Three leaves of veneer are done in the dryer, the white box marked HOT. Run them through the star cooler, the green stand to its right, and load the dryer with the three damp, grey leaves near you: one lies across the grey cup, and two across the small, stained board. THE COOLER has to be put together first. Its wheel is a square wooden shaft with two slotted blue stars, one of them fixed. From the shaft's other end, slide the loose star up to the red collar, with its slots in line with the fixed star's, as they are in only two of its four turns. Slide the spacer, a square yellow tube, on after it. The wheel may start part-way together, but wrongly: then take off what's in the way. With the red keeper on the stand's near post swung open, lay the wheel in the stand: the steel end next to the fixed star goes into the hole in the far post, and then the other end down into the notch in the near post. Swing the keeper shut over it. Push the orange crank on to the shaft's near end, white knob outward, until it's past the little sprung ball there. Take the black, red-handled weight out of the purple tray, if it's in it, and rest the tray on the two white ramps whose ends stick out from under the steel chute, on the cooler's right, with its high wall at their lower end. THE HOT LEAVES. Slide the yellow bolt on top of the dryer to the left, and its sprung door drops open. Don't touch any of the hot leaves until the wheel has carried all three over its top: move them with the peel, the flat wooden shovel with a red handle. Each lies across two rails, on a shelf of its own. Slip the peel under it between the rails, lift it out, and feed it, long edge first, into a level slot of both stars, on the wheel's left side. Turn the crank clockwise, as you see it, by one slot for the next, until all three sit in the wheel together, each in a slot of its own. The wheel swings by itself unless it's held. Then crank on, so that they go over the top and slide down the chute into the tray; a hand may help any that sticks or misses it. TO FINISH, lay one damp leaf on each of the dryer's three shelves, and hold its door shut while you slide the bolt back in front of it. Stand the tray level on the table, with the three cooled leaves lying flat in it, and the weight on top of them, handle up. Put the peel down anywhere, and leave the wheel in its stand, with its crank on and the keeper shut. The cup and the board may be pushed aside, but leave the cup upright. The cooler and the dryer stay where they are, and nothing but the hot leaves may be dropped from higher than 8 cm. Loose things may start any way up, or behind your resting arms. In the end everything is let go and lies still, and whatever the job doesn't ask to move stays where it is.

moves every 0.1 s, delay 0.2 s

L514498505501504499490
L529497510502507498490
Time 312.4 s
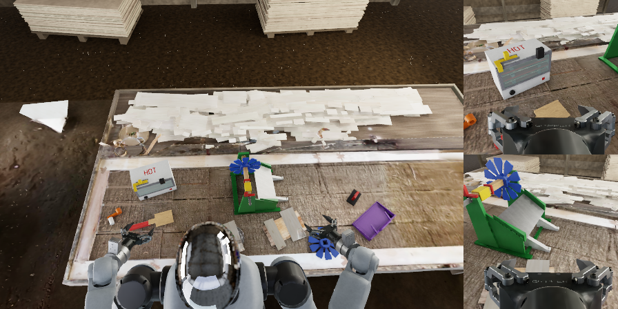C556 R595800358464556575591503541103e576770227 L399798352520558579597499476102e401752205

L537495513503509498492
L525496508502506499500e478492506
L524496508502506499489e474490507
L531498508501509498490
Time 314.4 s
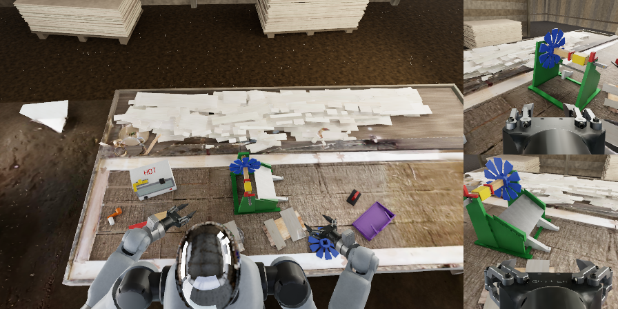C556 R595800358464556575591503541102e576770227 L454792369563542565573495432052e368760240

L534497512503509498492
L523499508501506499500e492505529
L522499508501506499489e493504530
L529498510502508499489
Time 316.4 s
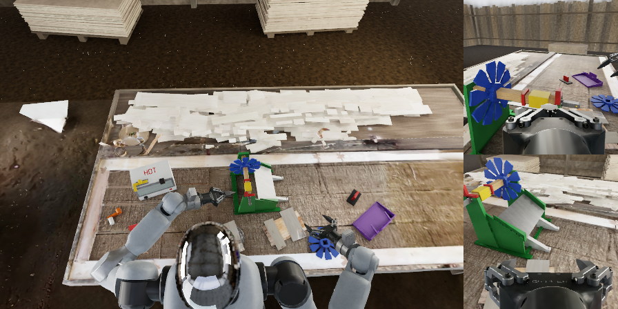C556 R595800358464556575591503541102e576770227 L505786385591528532534499406000e378778295

L508499503
L506499503500502499500
L506500502
L506500503500502500500e501497510
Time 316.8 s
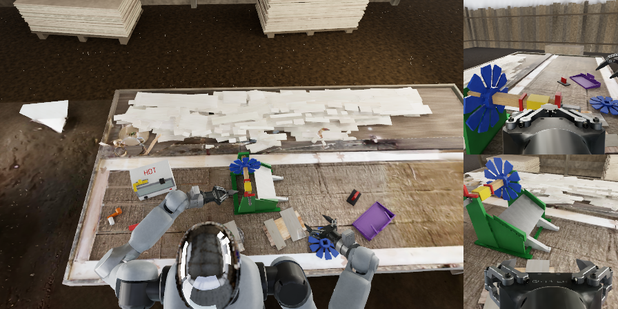C556 R595800358464556575591503541102e576770227 L508786386591527531532500405000e380779298

L506499502e500496510
L503500503
L500502501
hold
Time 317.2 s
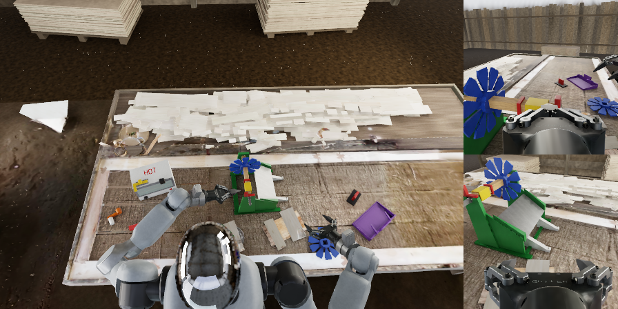C556 R595800358464556575591503541102e576770227 L511785387592526528529500404000e381778301

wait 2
L511502504
L521505508501500500500
L520504498
L510504489
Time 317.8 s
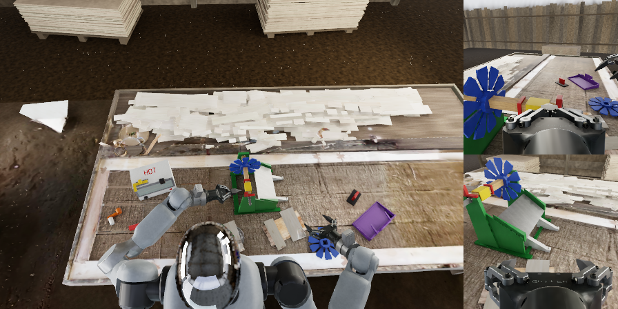C556 R595800358464556575591503541102e576770227 L513786388592526528529500404000e382779302

L506502481
L505502477
L508501477
L511500479
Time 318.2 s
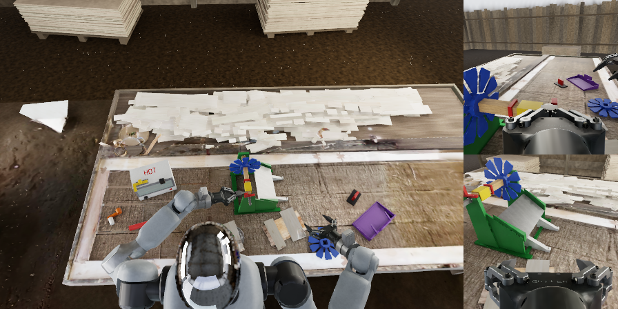C556 R595800358464556575591503541102e576770227 L518787384592526529530501405000e385780301

L509500486
L510500489
L510500491
L511500490e501500502
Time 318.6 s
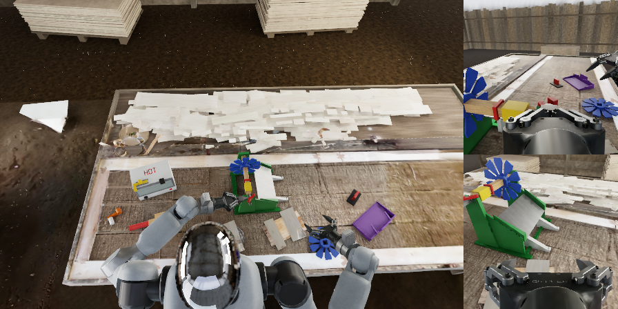C556 R595800358464556575591503541102e576770227 L520787379592526529530501404000e384781299

L509500492e499498503
L508500495
L507499497
L508499497
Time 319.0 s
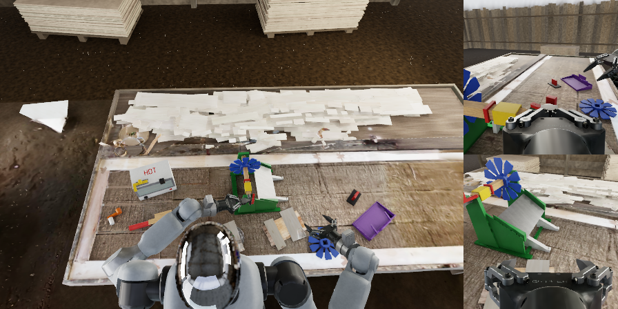C556 R595800358464556575591503541102e576770227 L524787376592526529530500404000e385782299

L508499497
L507499498
L504499499
L502499499e498497504
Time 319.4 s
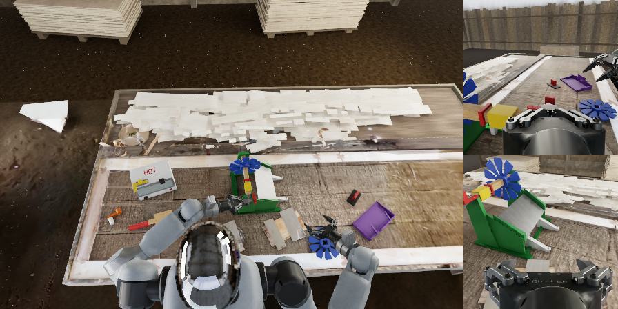C556 R595800358464556575591503541102e576770227 L526787375592526529529500404000e386782300

L502499499e497497504
L502499499
L501499499
hold
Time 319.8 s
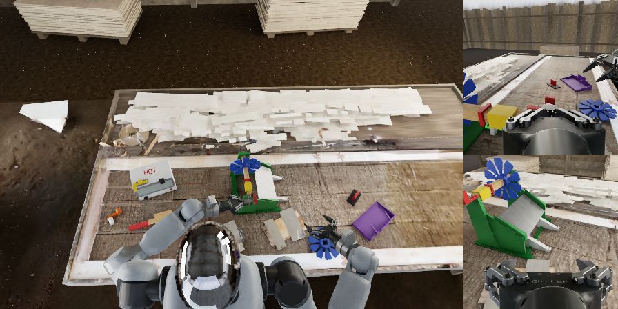C556 R595800358464556575591503541102e576770227 L526787375592526528529500404000e386782301

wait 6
L487497496501500499500
L472494493502500499500
L468497494502500501500
L475498500510501501514
L479500506517502500507
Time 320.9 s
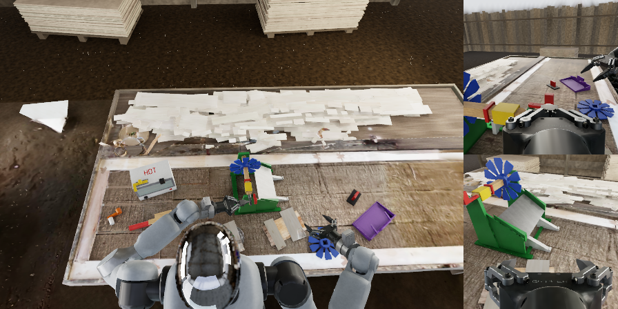C556 R595800358464556575591503541102e576770227 L521786374593525528529501404000e381779298

L479506509518502500508
L481509511518501501500
L482510511519501501507
L483509511519501500505
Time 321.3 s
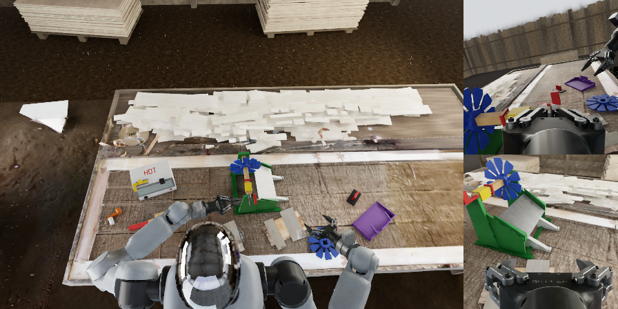C556 R595800358464556575591503541102e576770227 L512784375594517530526524407008e373774294

L482510511518501500508
L482510511518501501506
L482510513519501501508e503504495
L482509514519501501506e505506496
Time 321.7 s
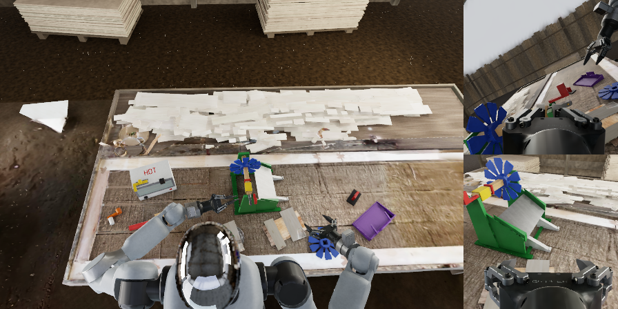C556 R595800358464556575591503541102e576770227 L506786378595506531524550417015e371773292

L482509515518501501509
L483508516518501501506
L485507518519501501510
L485507520519501501507
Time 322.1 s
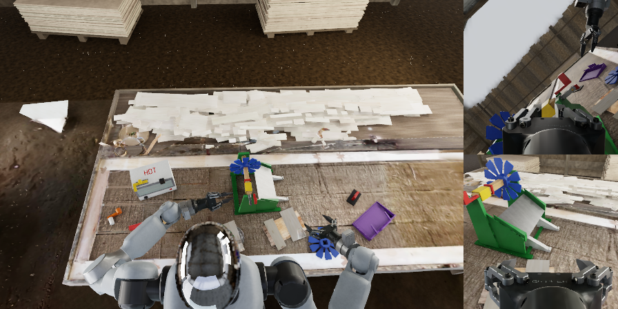C556 R595800358464556575591503541102e576770227 L500789382596498528520572433024e373775291

L486508521519500502509
L487508523519500503505
L491507525518500503507
L492511526519500506500
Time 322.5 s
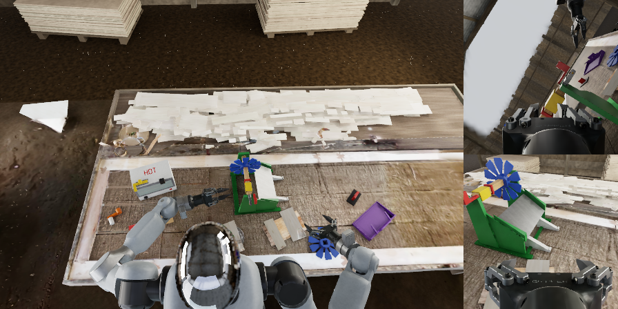C556 R595800358464556575591503541102e576770227 L496791388597492524518588456034e376776296

L499514526517500507507
L502511527513499507505e508492527
L502507525511499506500e506491524
L501507520509499505506
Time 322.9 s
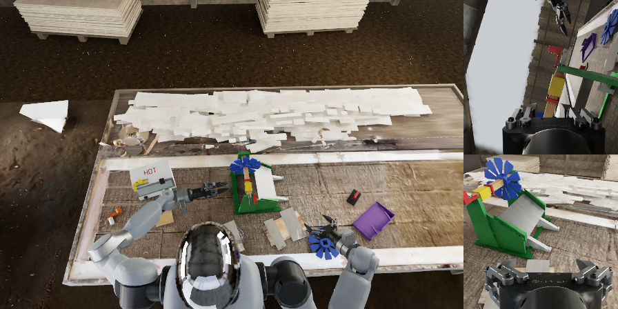C556 R595800358464556575591503541102e576770227 L495794398598493521511597480041e374768310

L501506516506499503505
L501504513505499503500
L501504512505499503500e499487516
L501502510504499502500e497484517
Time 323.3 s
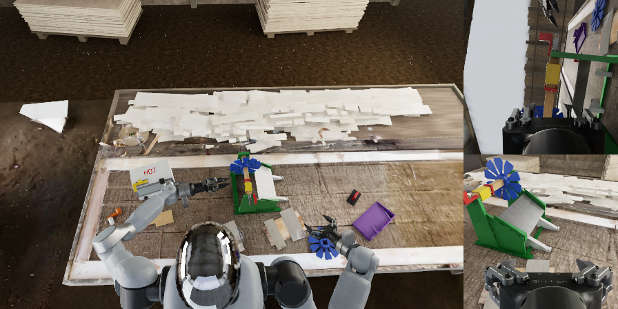C556 R595800358464556575591503541102e576770227 L496796405598496520506599492047e376766317

L499504508503499502500
L498504509503499502500
L500504509504499502500
L501501508504499501500e500489512
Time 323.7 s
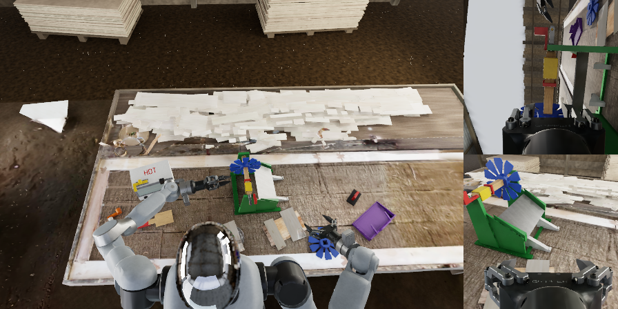C556 R595800358464556575591503541102e576770227 L497797408598497521503600497047e376762322

L499502505e498489509
L498502503
L497502503
L498501502
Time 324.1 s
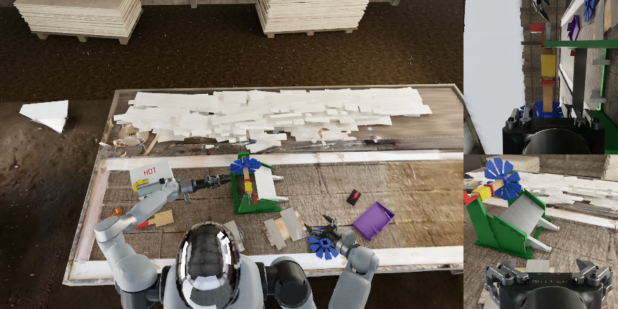C556 R595800358464556575591503541102e576770227 L498797410598497521503600501047e377760325

L498501502
L498501502
L498501502
L498501502
L498501501
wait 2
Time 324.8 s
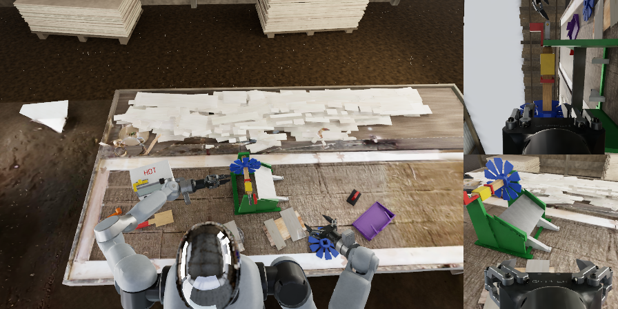C556 R595800358464556575591503541102e576770227 L497797410598498521502600501047e377760325

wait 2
L514500504
L528500508
L538497509500500500500
L536497510e520500518
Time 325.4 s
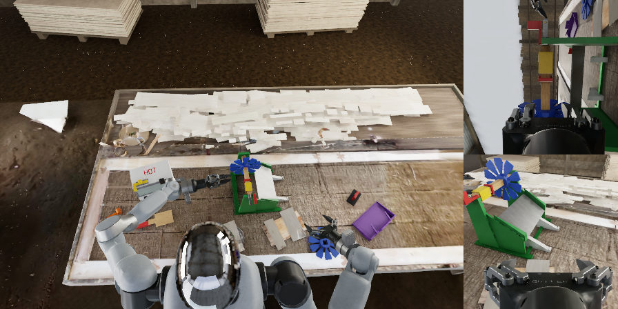C556 R595800358464556575591503541102e576770227 L500798411598498522502600501047e379760326

L534498509e519499518
L533500508
L526501506
L519500505
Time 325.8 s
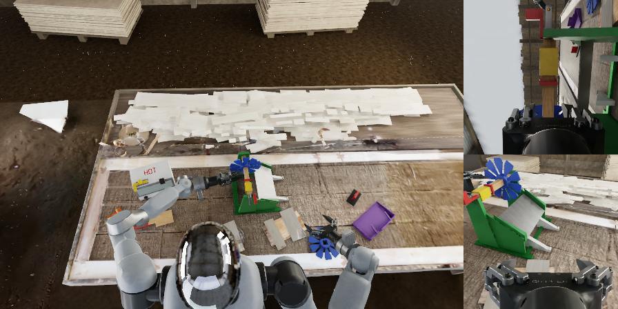C556 R595800358464556575591503541102e576770227 L513797414598498522502600501047e386761332

L509500504499499501460
L504500502500500501460
L501499500500500500463
L500500500500500500480
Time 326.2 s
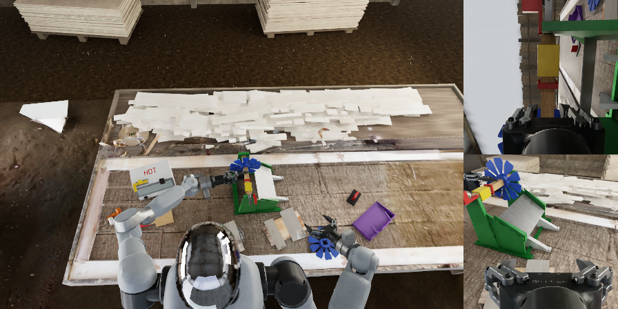C556 R595800358464556575591503541102e576770227 L521797416597499522501600500030e392763335

L500500500500500500480
L500500500500500500480
L500497500497500500490
L500495500494500499490
L500493499493500499490e495490505
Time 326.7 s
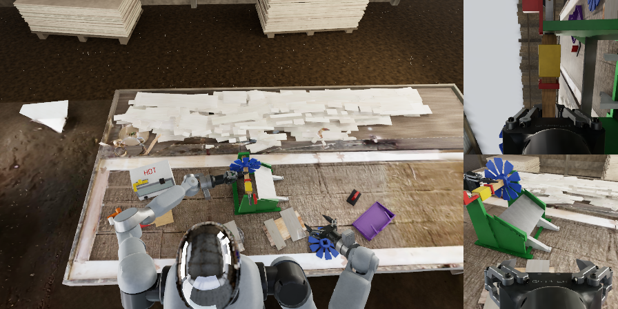C556 R595800358464556575591503541102e576770227 L521797416597499522501600500022e392762335

L500493499493500500490e494488506
L500494499494501500490
L500494499494501499490
L501496495496500500490
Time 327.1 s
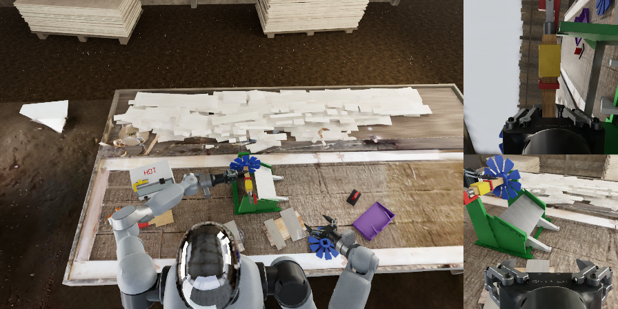C556 R595800358464556575591503541102e576770227 L521794416597500523502600491022e390760336

L502498490
L502497486
L502497486e492494499
L501486489e490490501
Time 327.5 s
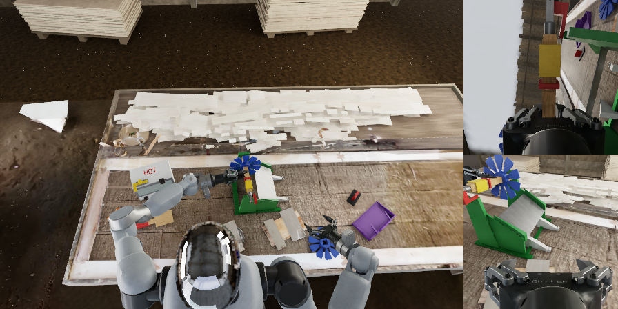C556 R595800358464556575591503541102e576770227 L521793414597502523501599486022e388758336

L500474492
L499465494
L498464494
L500475497
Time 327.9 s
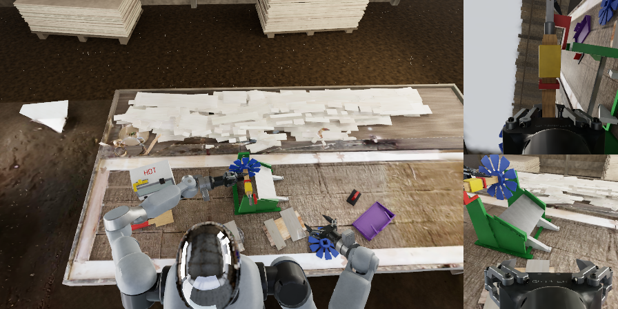C556 R595800358464556575591503541102e576770227 L520790410597503523501599485022e383756335

L502485499
L502493500
L502494499
L502494500
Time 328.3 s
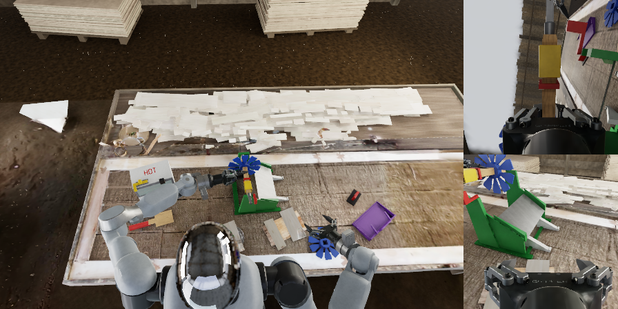C556 R595800358464556575591503541102e576770227 L519783409597502523501599485022e381753334

L502494500
L501494500
L501494500
L501494500
L502494500
L502494500
L501495501
L501496501
L501495501
L501495501
L501495501
L501496501
L501496501
L501496501
L501496501
L501496501
L501496500
L501498500
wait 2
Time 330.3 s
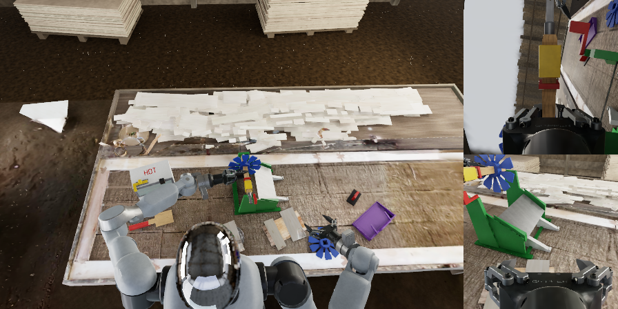C556 R595800358464556575591503541102e576770227 L520783409597502523502599486022e381753334

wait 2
R489489503504497503494 L500494496495502501490
R478479506508493505494 L500489492490504503490
R476477507510492505500 L500486490490504503490
R476477507510493505494e503498500 L501487489489504503490
R474476507510493506495e505496499 L501489487488504504490
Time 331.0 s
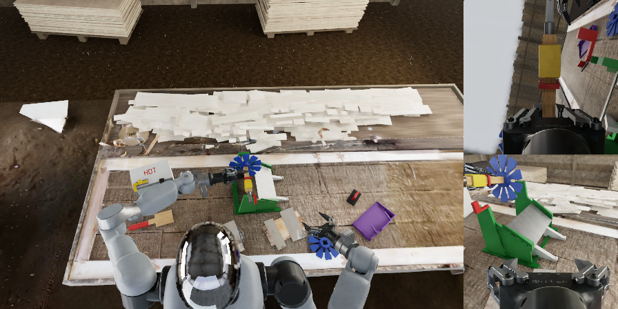C556 R589795359457549576588504547098e576771228 L520779408598505519499597476022e379750335

R476479505508492505500 L500488489490504504490
R475477506509492506493 L500489489490504504490
R474475507510492506494 L499490488488504504490
R476478507509492506500e507499504 L499490489489504504490
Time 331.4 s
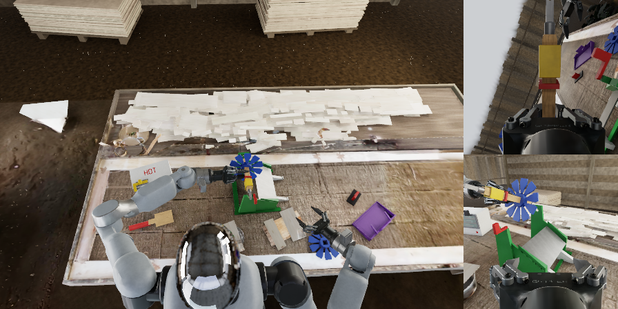C556 R580787362447536577583503555093e576771228 L520774404598512514494593463022e377745337

R476477507509492506494e510497504 L499490490489504504490
R475478506509492505495 L499491490488504504490
R475478506509493505500 L500490490490504504490
R475477507510492506493e508502509 L500491490490504504490e502495504
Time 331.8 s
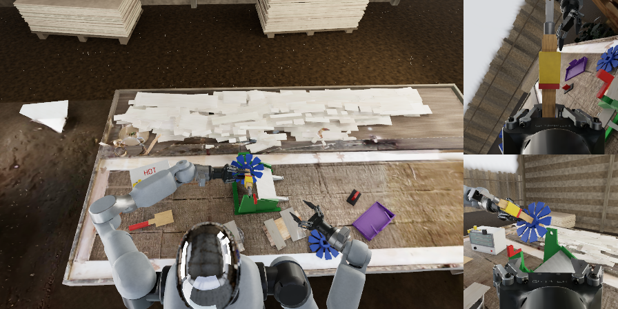C556 R569776365435518574575502566085e579772232 L520769399598519504486583446022e377739339

R473475506510492506494e511500510 L500490489488504504490e503497504
R476479506508492505500 L500489491489503503490
R475477506509492506494 L499489492489503504490
R474475507510492506495 L500488491488504504490
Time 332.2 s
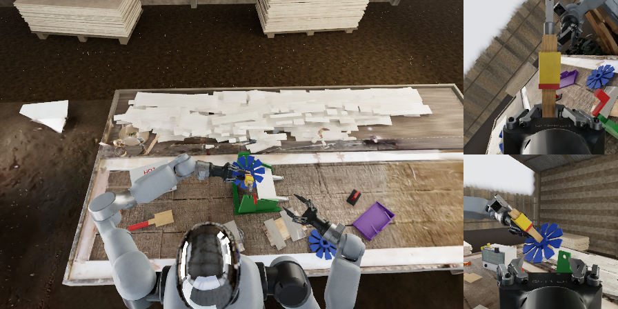C556 R559766368426503568568498574078e581773236 L520764395597524496479572434022e378736342

R476477507510492506500e512502516 L500488492489504503490
R476476507510492506493e515500517 L499490492489504503490
R474478507509492505494 L499490491489504504490
R475477506509492505500 L499489492489503504490
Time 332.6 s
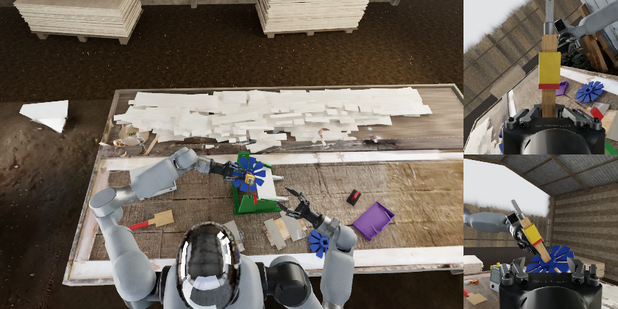C556 R549756370420487558559492580073e583776243 L520758391595527486472559425022e380733344

R475476506510492506494 L499488492489503504490
R476476507510492506495e509505526 L499489492489504504490
R477478506509493505500e511502524 L500489492490504503490e508500506
R486488504505495502500 L499494496494502502490e505503502
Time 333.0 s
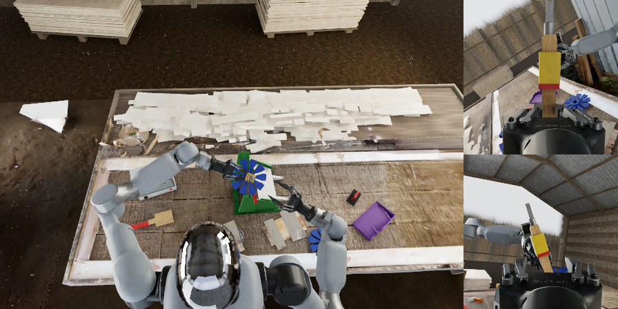C556 R538746373416474547551485585066e585779252 L520753387593529476465545418022e382730347

R489490503504496503494 L499496497494501501490
R489489503504496503494 L499498495493501502490
R488488503504496503500e507499513 L499497495494502502490
R491490503504497502500e509496510 L498496496496502501490
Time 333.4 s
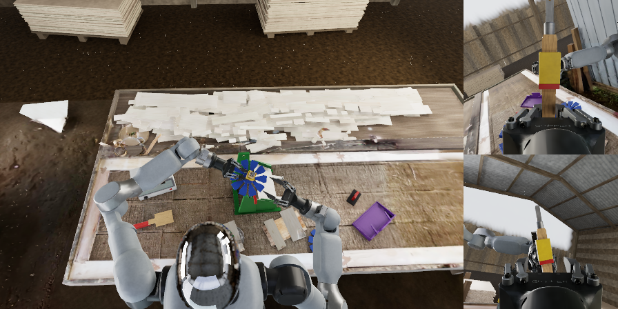C556 R532741375414466538546480587061e588780259 L520750385591529471462535415022e384729349

R492494502503498501500 L499497498496501501490
R494495502502498501500 L499498498497501501490
R495495502502499502500 L499498497498501501490
R496496502502499502500 L499498497497501501490
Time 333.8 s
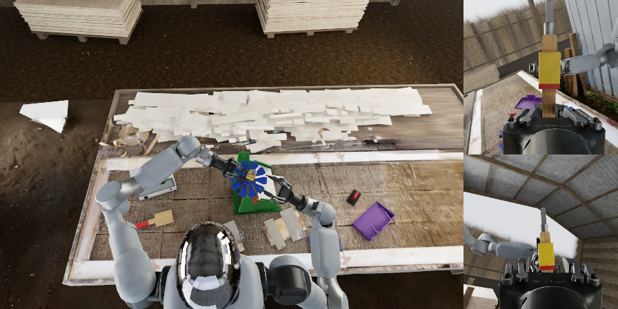C556 R528737376413462533543477587058e590780263 L520748384590529468460530414022e386729349

R496496501e509495504 L499498497497501501490
R496495501502498501500e511493505 L499499498
R496498500 L498499498498501501490
R498499501 L499500498
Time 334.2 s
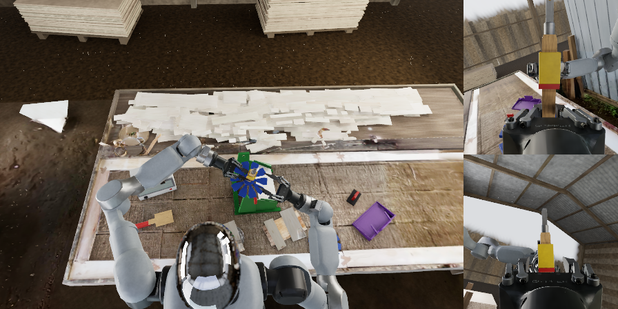C556 R527735376414459531542476587058e590780265 L520747383590529466459527413022e386728350

hold
hold
L498501499
L498501499
